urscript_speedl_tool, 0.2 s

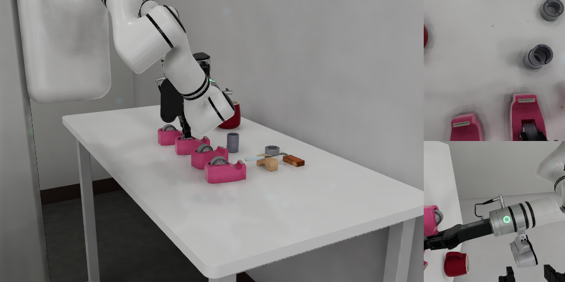R -24 201 1213, -8 -4 100, 5 -100 -3, 47. L -73 380 1320, 17 98 5, 26 1 -97, 18. Camera 440, 0 29 96, 100 0 0

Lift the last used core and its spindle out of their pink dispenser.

speedl(in_tool([0.000, 0.000, 0.000, 0.00, 0.00, 0.00]), a=5) # right
rq_move(66) # right
speedl(in_tool([0.003, 0.001, -0.004, -0.01, 0.00, -0.01]), a=5) # left
rq_move(255) # left
